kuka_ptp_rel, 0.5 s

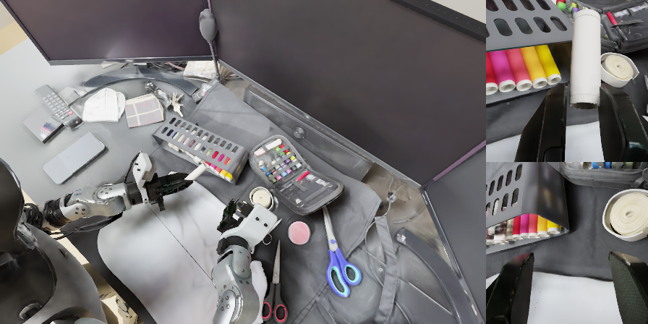R joints -31 -47 -2 -13 101 53 -21, 331 -122 140, 69 51 -52, 19 -82 -55, 41. L joints -13 23 -24 -33 -43 25 22, 304 23 121, 88 -43 -20, -35 -87 34, 16. Camera 177 -276 781, 33 31 -89, 67 -74 -1

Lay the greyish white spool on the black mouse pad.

R: PTP_REL {A1 -1.65, A2 2.56, A3 -3.14, A4 4.04, A5 1.02, A6 5.31, A7 4.25}
R: GRIP(42.4)
L: PTP_REL {A1 -6.63, A2 -5.30, A3 -1.45, A4 14.89, A5 2.88, A6 -7.94, A7 -13.61}
L: GRIP(9.6)
